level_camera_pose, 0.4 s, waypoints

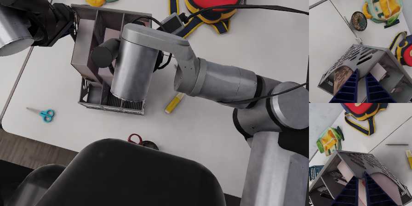R -21 587 331, 9 77 63, 56 49 -67, 15. L -241 581 364, 6 87 49, 73 -37 57, 16. Camera 929, 0 97 24, 100 0 0
R495647333509577563556549433015 L440645341506587549573463557016

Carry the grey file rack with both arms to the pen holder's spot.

R532644326511577563553549431000 L478643337509587549575462554000
